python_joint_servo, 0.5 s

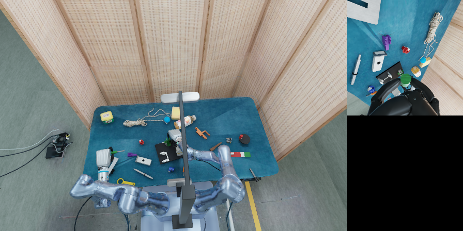R joints 64 -114 43 -72 -9 48 -75, 462 45 64, -17 67 -73, 97 24 -1, 15, tips -28 101 106, -50 113 131, -52 87 95, -55 85 65, -70 83 53. L joints -20 -73 19 -94 68 113 8, 332 410 208, 54 -48 -69, 81 8 57, 15, tips 19 102 110, 43 111 135, 38 76 82, 48 74 63, 62 70 51. Camera -181 36 1406, 54 -2 -84, -6 -100 -1
right.servo_j([1.118, -1.995, 0.745, -1.253, -0.152, 0.843, -1.309])
right.gripper.move(0.015)
right.move_thumb(-0.028, 0.101, 0.106)
right.move_index(-0.050, 0.113, 0.131)
right.move_middle(-0.052, 0.087, 0.095)
right.move_ring(-0.055, 0.085, 0.065)
right.move_little(-0.070, 0.083, 0.053)
left.servo_j([-0.350, -1.279, 0.326, -1.648, 1.181, 1.973, 0.144])
left.gripper.move(0.015)
left.move_thumb(0.019, 0.102, 0.110)
left.move_index(0.043, 0.111, 0.135)
left.move_middle(0.038, 0.076, 0.082)
left.move_ring(0.048, 0.074, 0.063)
left.move_little(0.062, 0.070, 0.051)

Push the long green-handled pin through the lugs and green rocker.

right.servo_j([1.118, -1.995, 0.748, -1.253, -0.158, 0.841, -1.308])
right.gripper.move(0.000)
left.servo_j([-0.504, -1.230, 0.269, -1.926, 0.985, 1.786, 0.225])
left.gripper.move(0.000)
left.move_thumb(0.019, 0.102, 0.111)
